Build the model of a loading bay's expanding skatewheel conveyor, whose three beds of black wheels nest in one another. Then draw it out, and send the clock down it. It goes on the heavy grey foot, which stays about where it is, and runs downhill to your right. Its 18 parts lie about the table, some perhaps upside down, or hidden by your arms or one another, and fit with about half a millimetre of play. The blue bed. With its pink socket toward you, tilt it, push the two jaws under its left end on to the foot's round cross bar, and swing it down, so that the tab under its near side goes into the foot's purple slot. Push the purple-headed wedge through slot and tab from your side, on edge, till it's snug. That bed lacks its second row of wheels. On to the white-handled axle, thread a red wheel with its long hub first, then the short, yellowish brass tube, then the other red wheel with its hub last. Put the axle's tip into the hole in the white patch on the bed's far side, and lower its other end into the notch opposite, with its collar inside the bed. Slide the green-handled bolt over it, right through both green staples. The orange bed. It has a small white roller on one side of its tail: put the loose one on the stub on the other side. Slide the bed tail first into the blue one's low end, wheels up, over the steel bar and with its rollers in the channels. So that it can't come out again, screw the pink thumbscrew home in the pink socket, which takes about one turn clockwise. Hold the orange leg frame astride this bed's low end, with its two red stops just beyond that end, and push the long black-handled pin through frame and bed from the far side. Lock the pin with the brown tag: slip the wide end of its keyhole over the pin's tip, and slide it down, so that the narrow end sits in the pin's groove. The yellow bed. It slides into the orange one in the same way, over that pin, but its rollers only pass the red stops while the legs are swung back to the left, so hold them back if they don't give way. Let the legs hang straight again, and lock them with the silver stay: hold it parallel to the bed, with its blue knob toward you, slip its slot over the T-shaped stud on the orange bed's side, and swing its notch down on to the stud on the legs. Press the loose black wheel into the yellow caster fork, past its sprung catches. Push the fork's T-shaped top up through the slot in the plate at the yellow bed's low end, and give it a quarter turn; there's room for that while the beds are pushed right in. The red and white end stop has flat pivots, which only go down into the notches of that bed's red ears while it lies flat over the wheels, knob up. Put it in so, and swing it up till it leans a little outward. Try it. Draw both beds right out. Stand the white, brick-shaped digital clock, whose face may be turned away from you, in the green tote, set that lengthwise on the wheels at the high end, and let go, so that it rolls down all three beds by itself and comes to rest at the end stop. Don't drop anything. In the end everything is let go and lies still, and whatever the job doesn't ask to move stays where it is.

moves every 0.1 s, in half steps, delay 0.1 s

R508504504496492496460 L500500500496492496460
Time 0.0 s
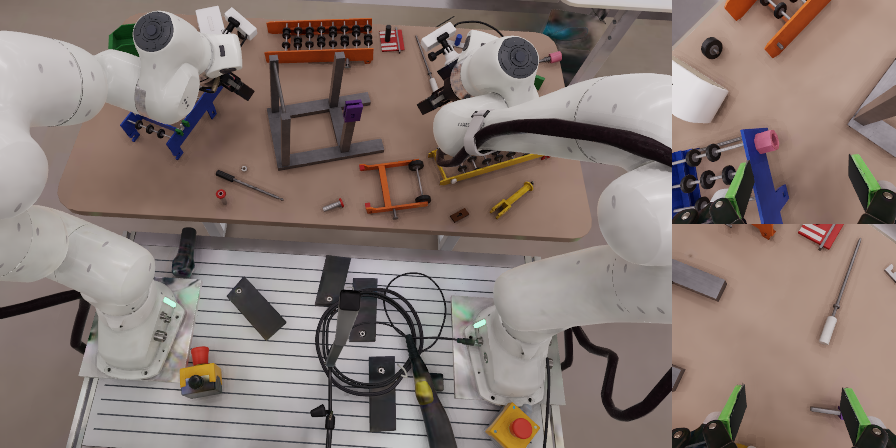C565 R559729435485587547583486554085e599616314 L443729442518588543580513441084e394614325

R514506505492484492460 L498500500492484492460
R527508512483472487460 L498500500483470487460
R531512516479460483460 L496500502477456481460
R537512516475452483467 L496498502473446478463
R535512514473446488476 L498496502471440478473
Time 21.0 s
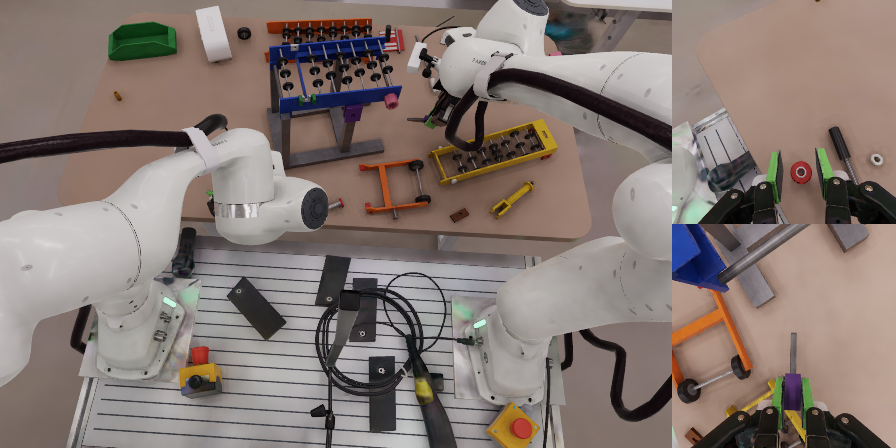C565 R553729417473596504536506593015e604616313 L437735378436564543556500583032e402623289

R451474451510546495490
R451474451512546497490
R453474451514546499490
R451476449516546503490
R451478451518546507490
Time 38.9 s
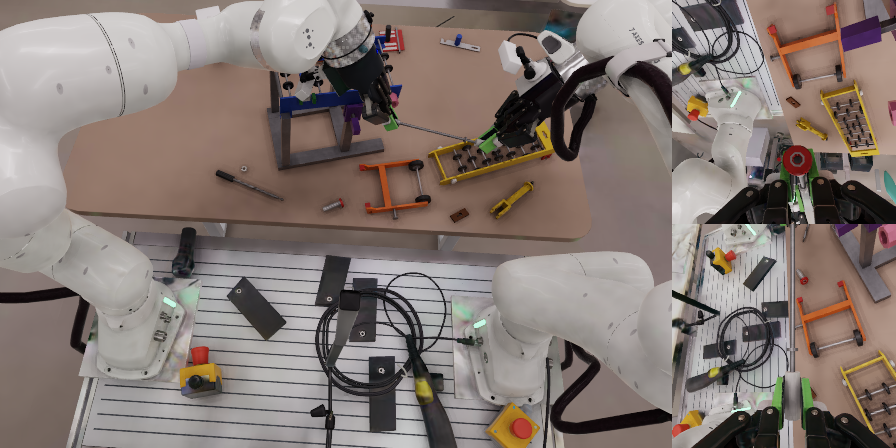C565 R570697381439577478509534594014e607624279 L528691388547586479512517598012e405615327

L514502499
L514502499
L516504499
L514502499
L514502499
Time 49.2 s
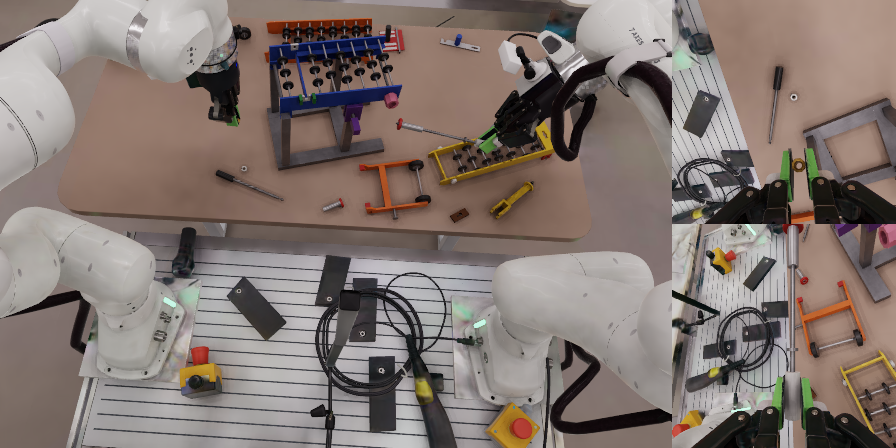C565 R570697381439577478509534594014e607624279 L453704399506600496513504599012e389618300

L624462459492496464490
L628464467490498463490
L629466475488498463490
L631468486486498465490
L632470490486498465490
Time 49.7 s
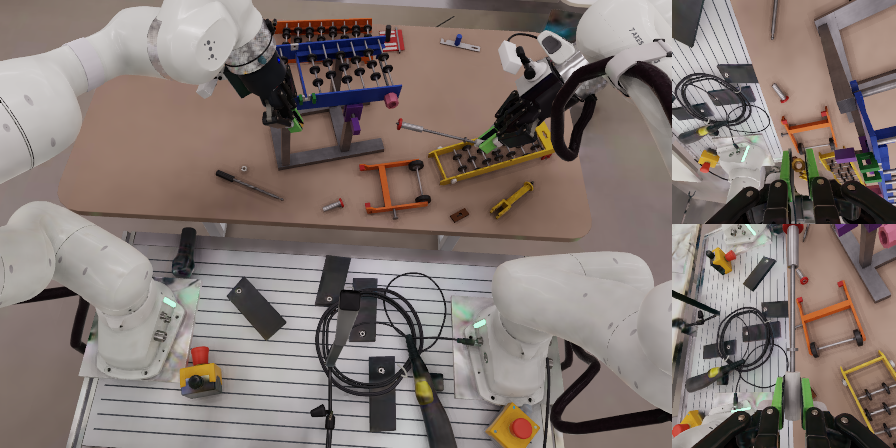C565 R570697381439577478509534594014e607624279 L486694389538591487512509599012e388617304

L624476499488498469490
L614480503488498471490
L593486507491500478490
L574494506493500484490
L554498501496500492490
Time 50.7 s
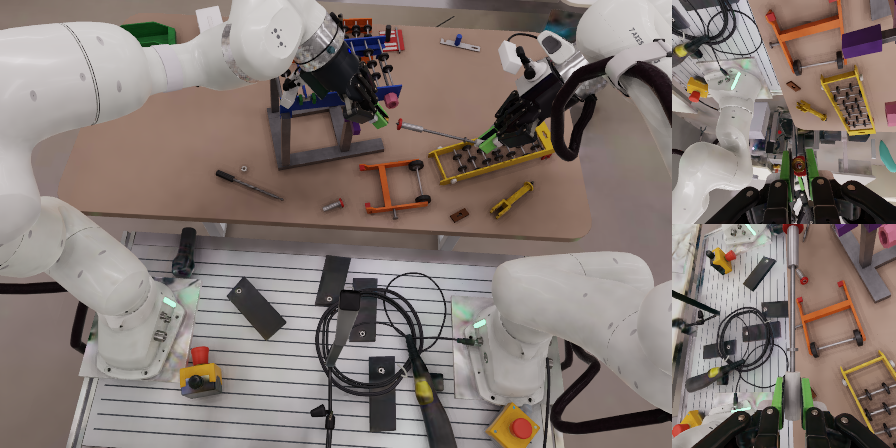C565 R570697381439577478509534594014e607624279 L523689389561576478514517598012e399614323

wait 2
L506502500500498498490
L510506499
L508506500
L504504500
hold
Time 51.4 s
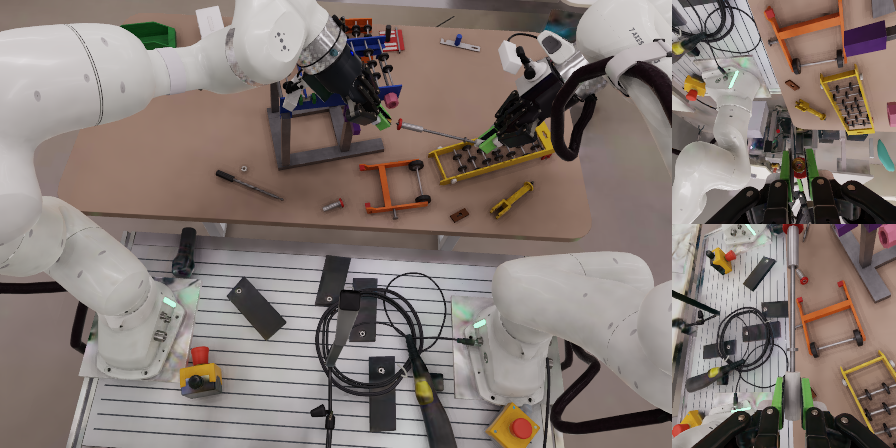C565 R570697381439577478509534594014e607624279 L524690389562576479513517598012e399614324

hold
L504500500
L506500500
L512500499
L514502499
L514502499
L514502499
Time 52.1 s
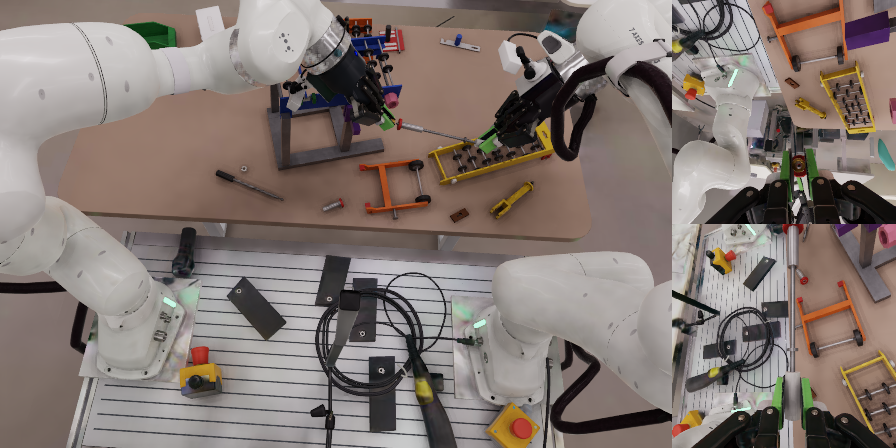C565 R570697381439577478509534594014e607624279 L526690389562575479513517598012e400614324

L514500497
L516502497
L510502499
L510502499
L512502499
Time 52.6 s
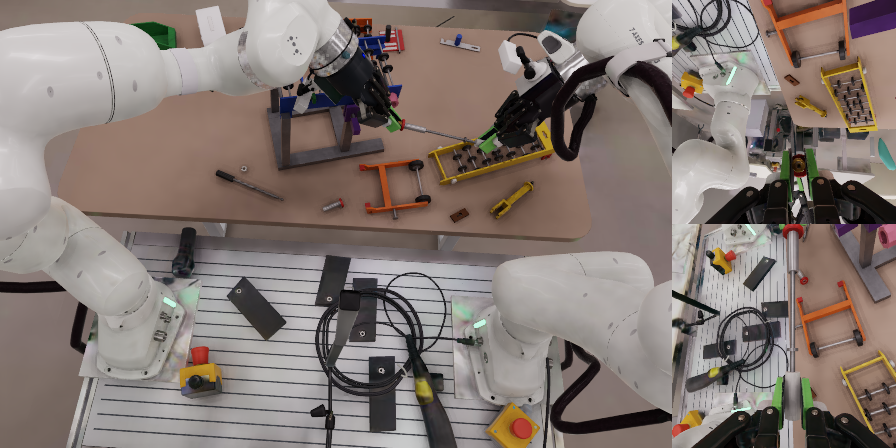C565 R570697382439577478509534594014e607624279 L529691388562575478513517598012e402614326

L514502499
L516502499
L514502499
L514502499
L512502499
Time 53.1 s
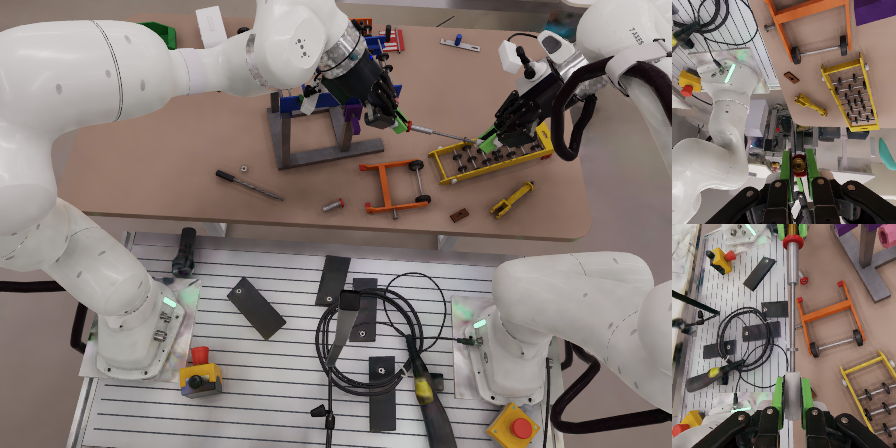C565 R570697382439577478509534594014e607624279 L533691388562575478513517598012e403614328

L512502499
L508502500
L504500500
hold
hold
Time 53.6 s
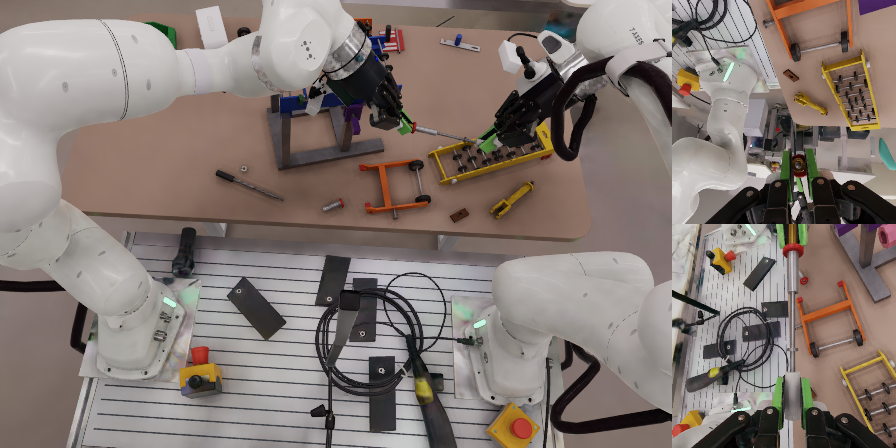C565 R570697382439577478509534594014e607624279 L534692387562575478513517598012e404615329

hold
L500500502500500498519
L500500502500500498519
L500500500500500498518
L498500500500500500510
L494494500
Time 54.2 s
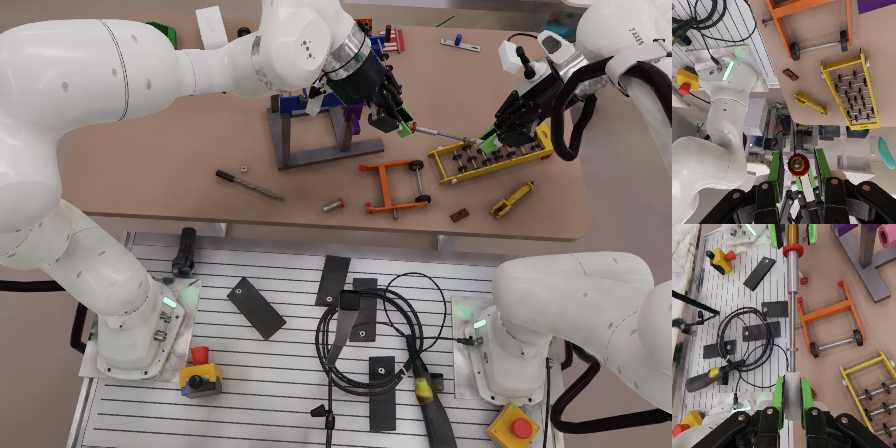C565 R570697381439577478509534594014e607624279 L534691388563575479513517598030e403614328

L488488503
L468480506506506500500
L453476511512512501500
L432482510524526501500
L424492506534536502500
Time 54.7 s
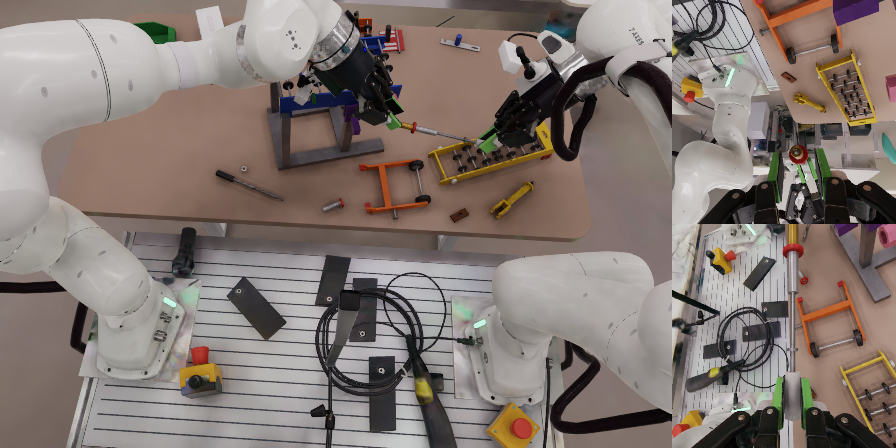C565 R570697381439577478509534594014e607624279 L526686390561577480523506597030e399614323

L424514498542546502500
L431528492548554503500
L447544485548556503500
L459550484548556503500
L471554478546558503500
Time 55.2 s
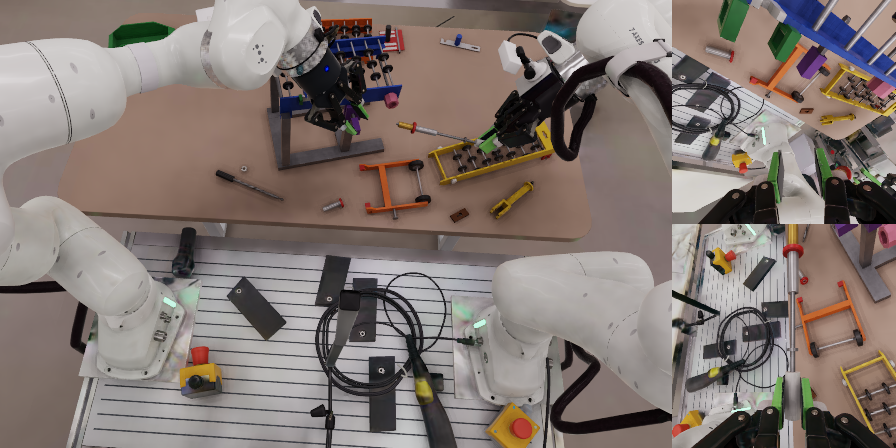C565 R570697381439577478509534594014e607624279 L511692388551585487563473573030e392614315

L473554478546560505500
L477550477544560505500
L477548475542560506500
L475546475541562508500
L473544478541562510500
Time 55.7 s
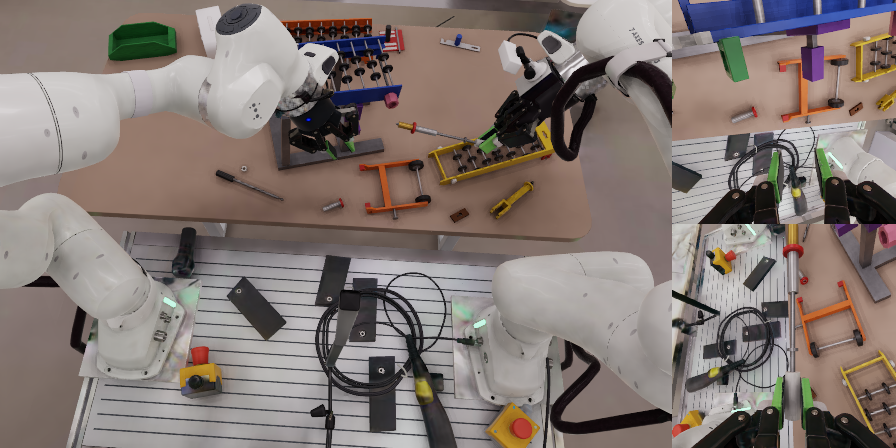C565 R570697381439577478509534594014e607624279 L504706382542591497590458511030e388615312

L473544480541564510500
L473544480539566510500
L477550481535566510500
L479554485533566510500
L489566489531566510500
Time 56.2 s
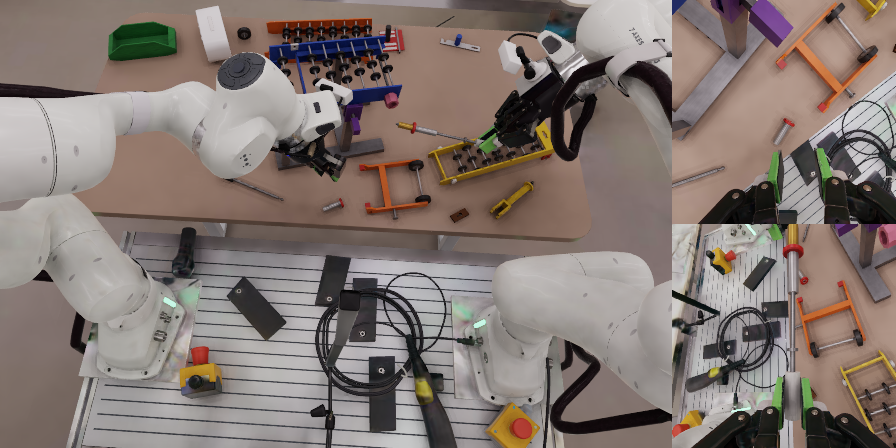C565 R570697381439577478509534594014e607624279 L497719376534594508574478437030e385615312

L497574490531564510500
L508570496525552509500
L510562497519542509500
L510542501510528505500
L508526502506514502500
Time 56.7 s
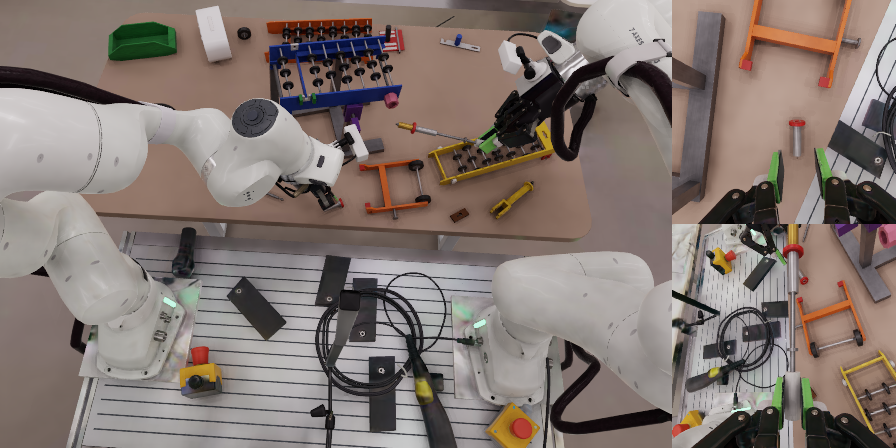C565 R570697381439577478509534594014e607624279 L499736374531594512540499408030e391614319

L502508502502506500500
hold
hold
hold
hold
L502512500500498502500
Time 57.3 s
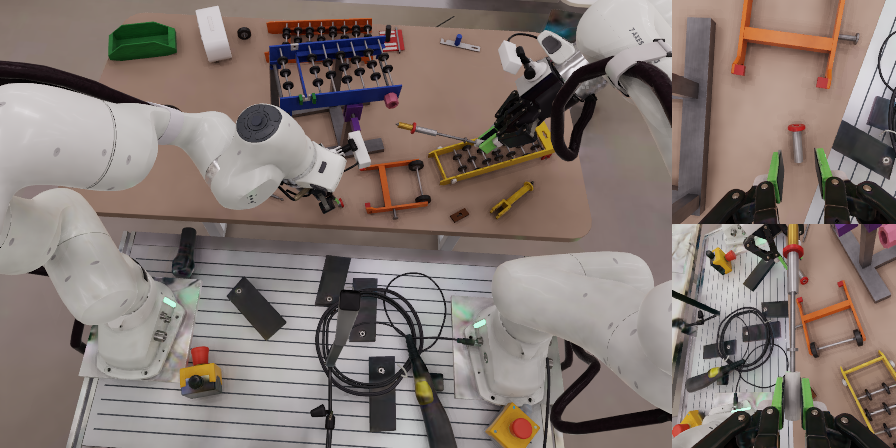C565 R570697381439577478509534594014e607624279 L499737374531594512537500407030e394614321

L504524500500496500500
L506542502500492500500
L506554504502490500500
L504550502502494500500
L504538502
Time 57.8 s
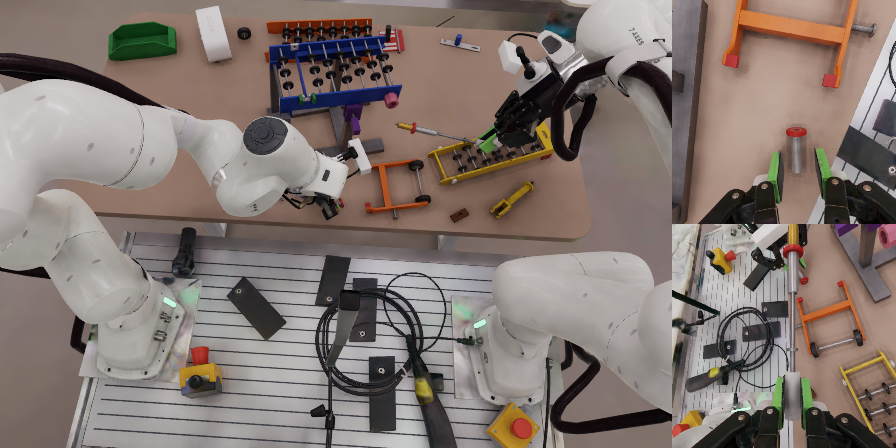C565 R570697381439577478509534594014e607624279 L500747374530594514543500410030e401614325

L500524502
L500516502
L502508500
hold
L500500500500498500470
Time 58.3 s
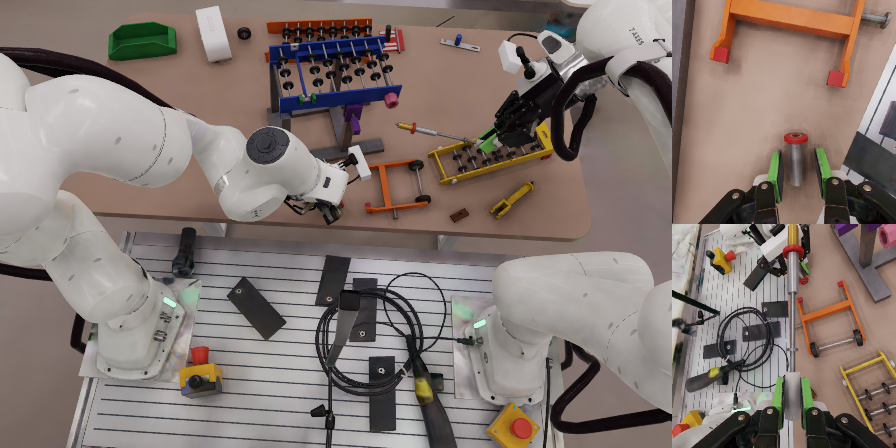C565 R570697381439577478509534594014e607624279 L500750374530594514543500410030e406615328

L500500500500498500470
L500500500500500500473
L500502500502500500483
L500502500500500500489
L500502502500500500489
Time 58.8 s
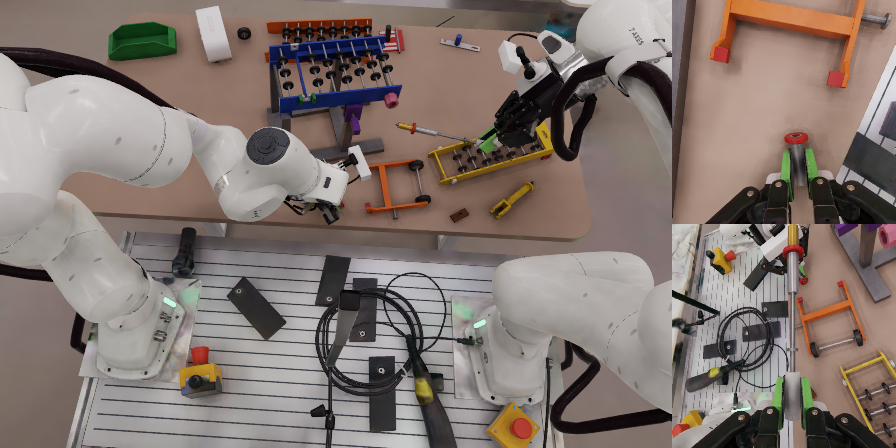C565 R570697381439577478509534594014e607624279 L500750374530594514543500410011e406615328

L500502500500500500489
hold
hold
hold
hold
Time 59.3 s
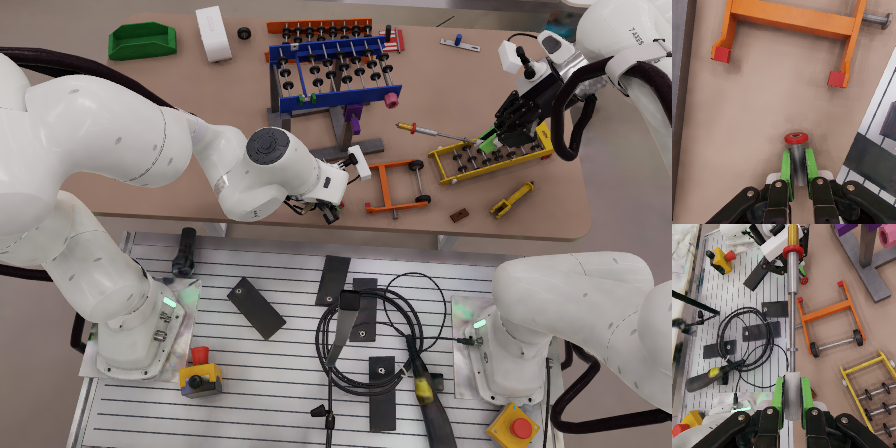C565 R570697381439577478509534594014e607624279 L500750374530594514543500410011e405615328

L500492500
L500484500
L498456504502502500490
L496436506504506500490
L495408514510512501490
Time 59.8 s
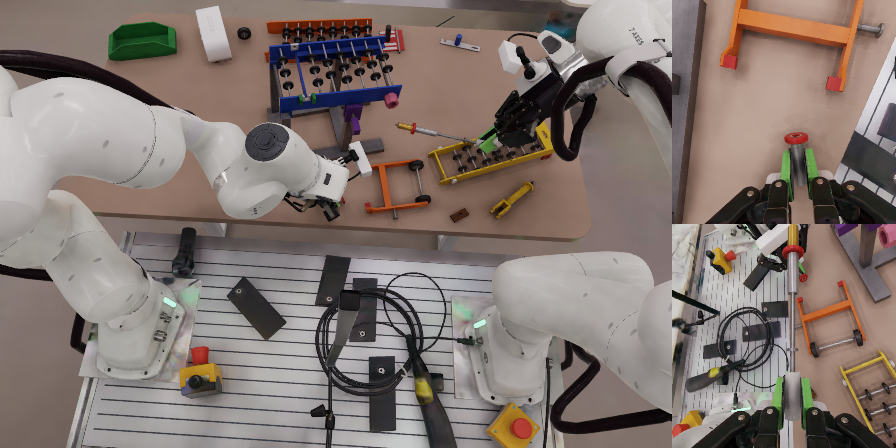C565 R570697381439577478509534594014e607624279 L500745375530594515542501409011e402614325

L495392520514518503490
L508378530521528511490
L516376535523536519490
L534378538530540526490
L538378542534542532490
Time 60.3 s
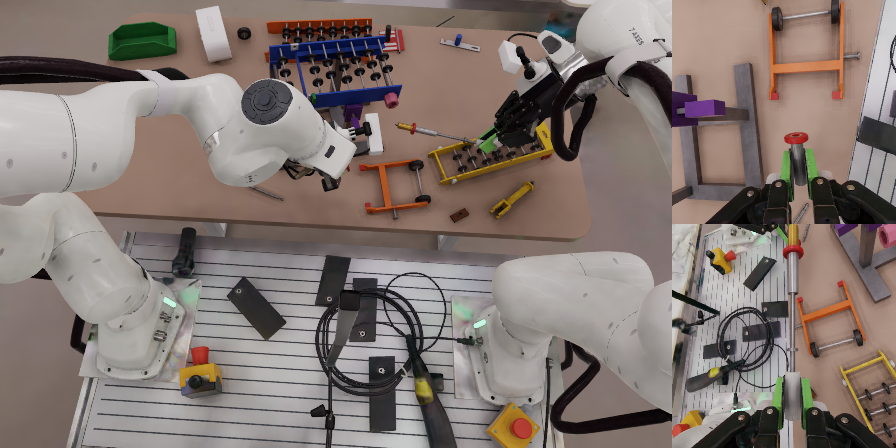C565 R570697381439577478509534594014e607624279 L504712383526593527512525404011e389615314

L542390534534536530490
L542402534532530528490
L538432526525522519490
L537452518519514513490
L532478506508508508490
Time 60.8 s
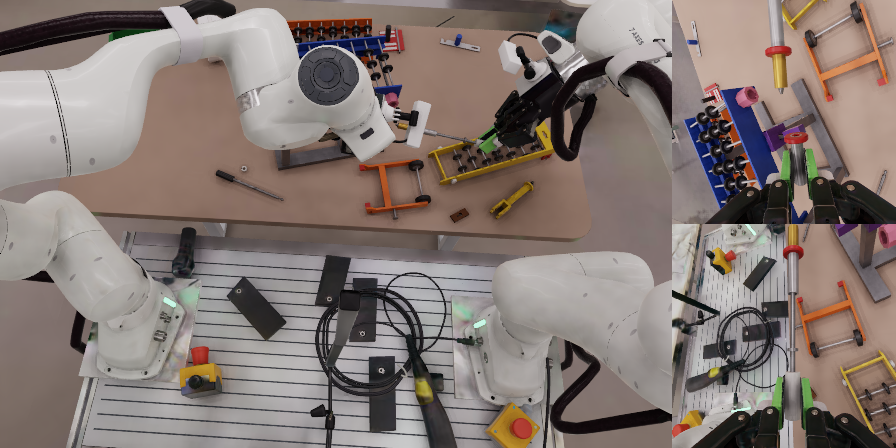C565 R570697381439577478509534594014e607624279 L514689390516587546480548415011e394614316

L532490502504502504490
L526498499
L516500499
L506500500
hold
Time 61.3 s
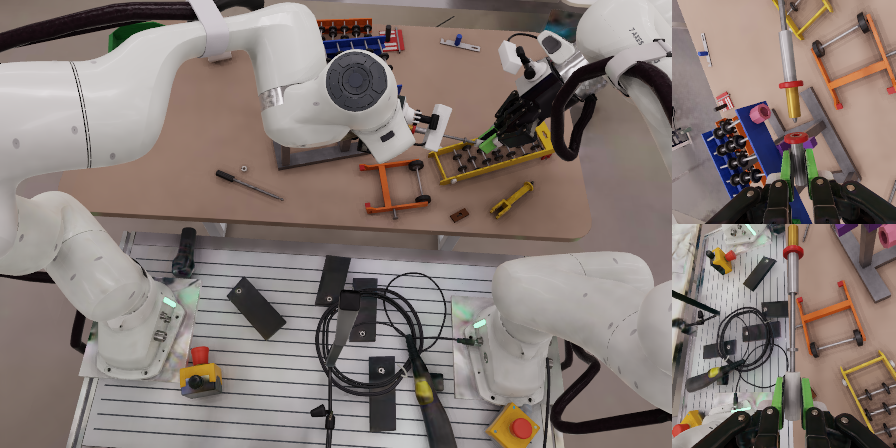C565 R570697381439577478509534594014e607624279 L520689390515587547479550416011e398614319

hold
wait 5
L502504500500500498490
L504508498498500494490
L502508500
L498504500
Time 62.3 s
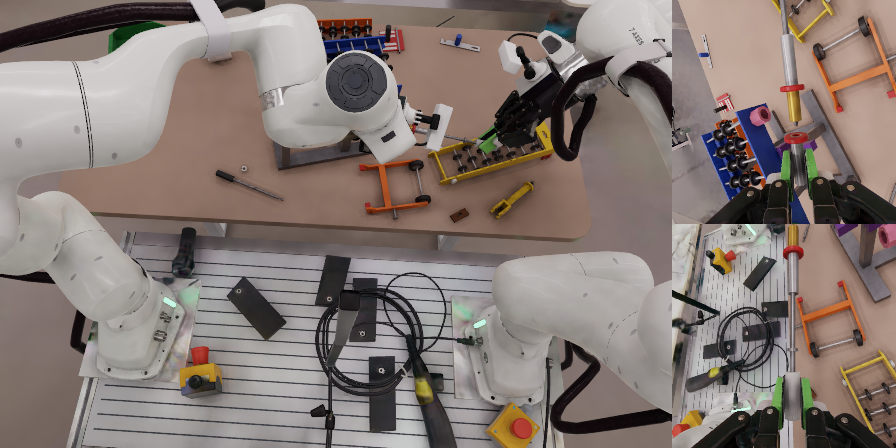C565 R570697381439577478509534594014e607624279 L520690390517587547480549415011e398614319

hold
hold
hold
hold
L504500500
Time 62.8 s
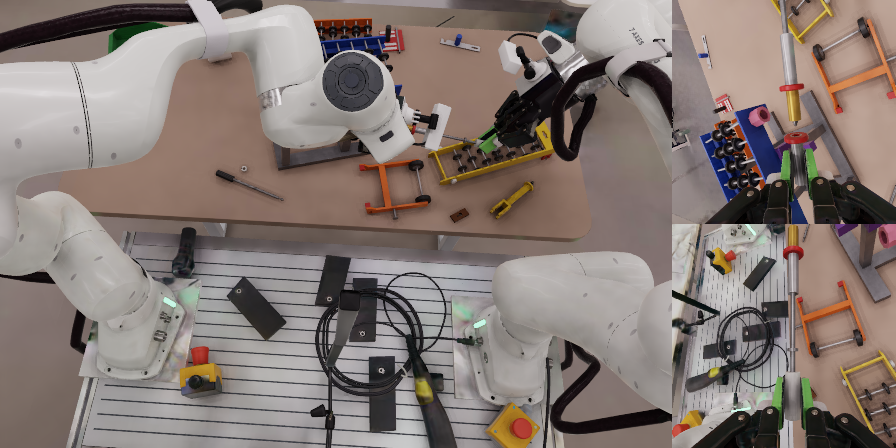C565 R570697381439577478509534594014e607624279 L520690390517587546480549415011e398614319

L506500500
L510502497
L514502497
L514502499
L514502499
L512502499
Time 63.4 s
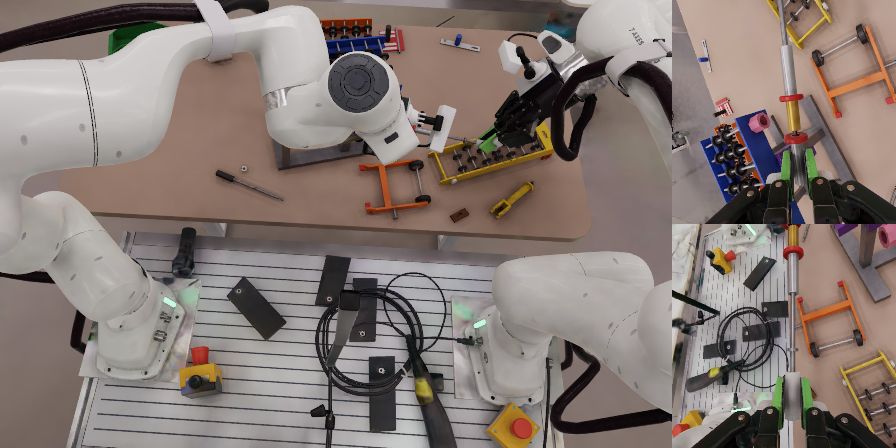C565 R570697381439577478509534594014e607624279 L523690389518587546480549415011e400614320

L514502497
L516500499
L518502499
L514502499
L514502499
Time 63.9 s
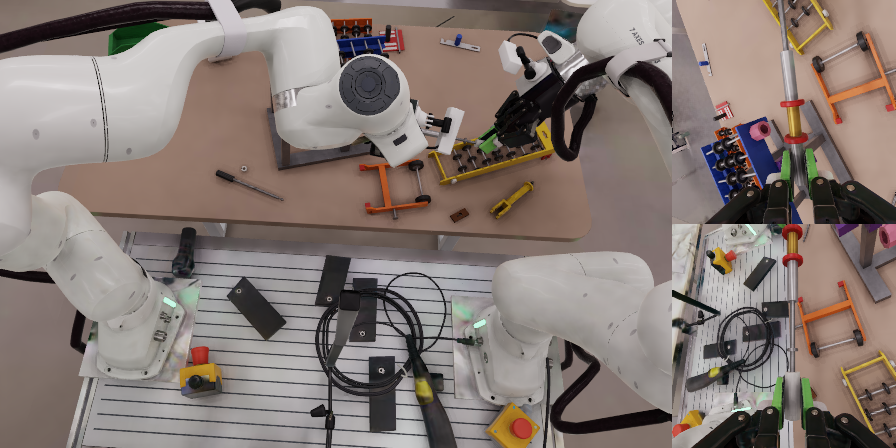C565 R570697381439577478509534594014e607624279 L526691389518587546480549415011e402614322

L514500499
L514500499
L514500499
L514500499
L514502497
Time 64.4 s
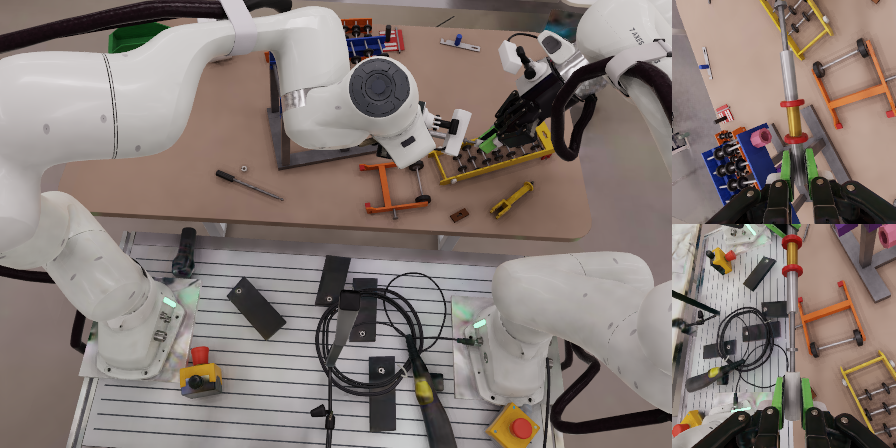C565 R570697381439577478509534594014e607624279 L529691388517587546480549415011e404615324

L516502499
L516502499
L516500499
L516500497
L516500497
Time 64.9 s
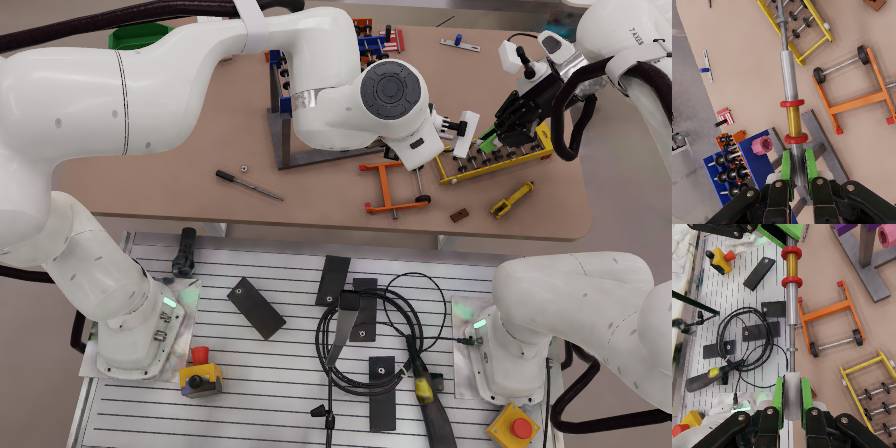C565 R570697382439577479509534594014e607624279 L532691388517587546480549415011e407615326

L516500497
L518502497
L500500500
L500500500
hold
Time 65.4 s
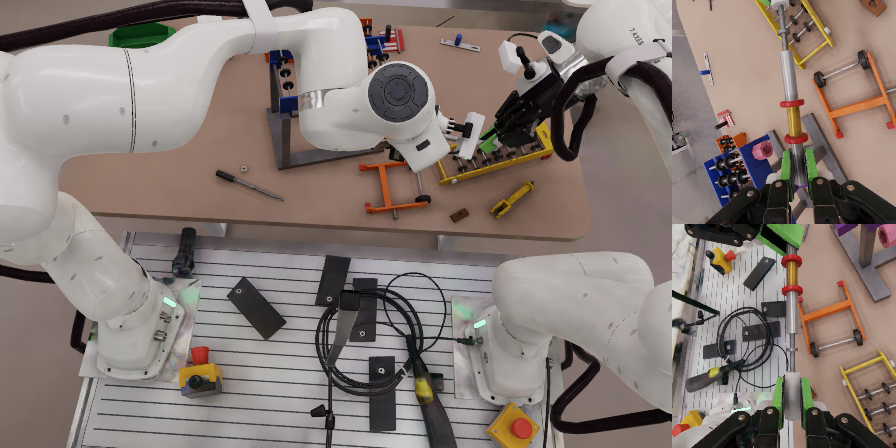C565 R570697381439576478509534594014e607624279 L533692388517587546480549415011e408615327

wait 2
L496500502
L490498503
L480498503
L470496506
L470494506
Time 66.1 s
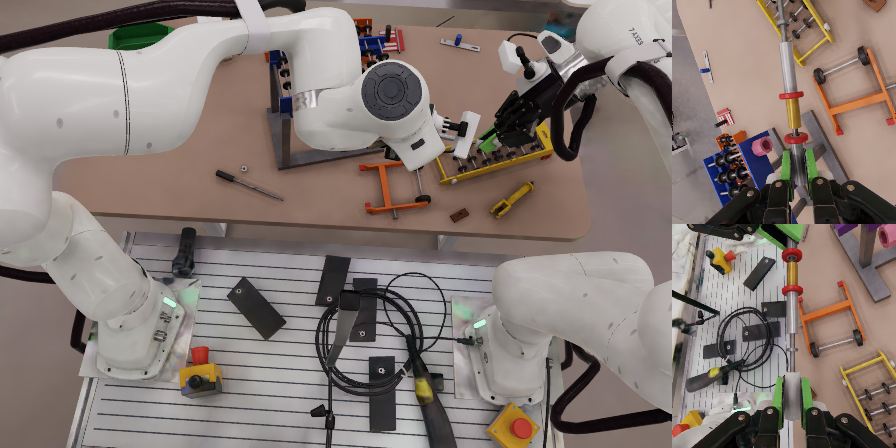C565 R570697382439577478509534594014e607624279 L531691388517587546480549415011e406615325

L474494503
L474496503
L474496505
L474496505
L474494505500500502490
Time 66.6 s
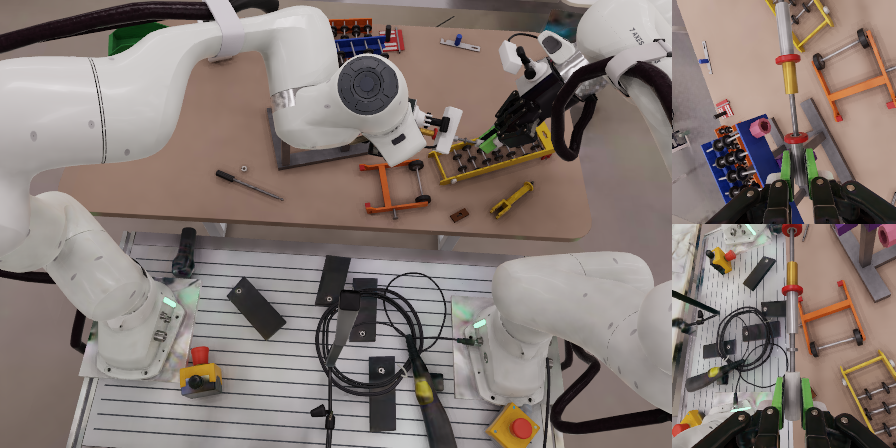C565 R570697382439577478509534594014e607624279 L524690389517587546480549415011e401614321

L478496503
L486498501
L494500500
hold
hold
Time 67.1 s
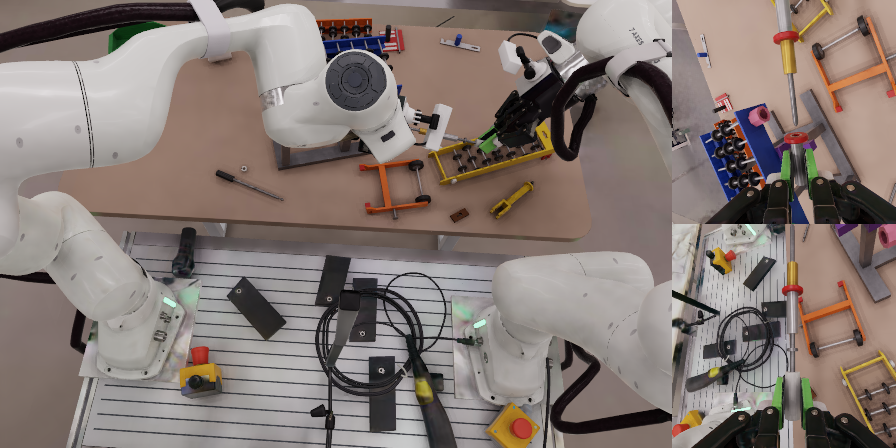C565 R570697381439577478509534594014e607624279 L520690390516587546479549415011e399614319

hold
L500500498
L500500496500500498490
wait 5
L504502500
L506502500
L510502499
